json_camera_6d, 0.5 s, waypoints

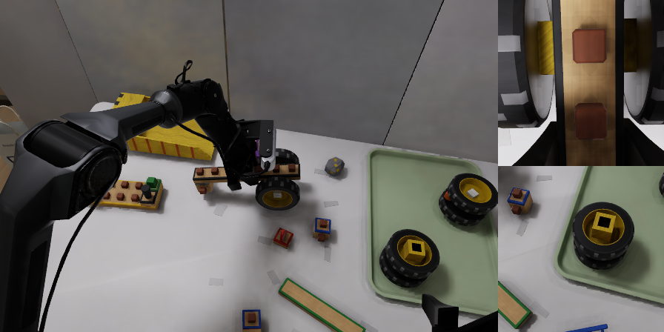R 277 169 471, -6 -14 99, 100 -7 5, 99. L 9 16 774, 41 59 70, -7 78 -62, 31. Camera 693, 0 -62 -78
{"right": {"position": [0.277, 0.169, 0.471], "rotation": [-0.059, -0.989, -0.139, 0.996, -0.067, 0.053], "gripper": 0.099}, "left": {"position": [0.009, 0.016, 0.774], "rotation": [0.909, -0.202, -0.364, -0.073, 0.783, -0.617], "gripper": 0.031}}

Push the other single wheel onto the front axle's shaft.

{"right": {"position": [0.276, 0.173, 0.471], "rotation": [-0.055, -0.991, -0.125, 0.996, -0.063, 0.062], "gripper": 0.100}, "left": {"position": [0.009, 0.026, 0.789], "rotation": [0.910, -0.199, -0.363, -0.074, 0.784, -0.617], "gripper": 0.000}}
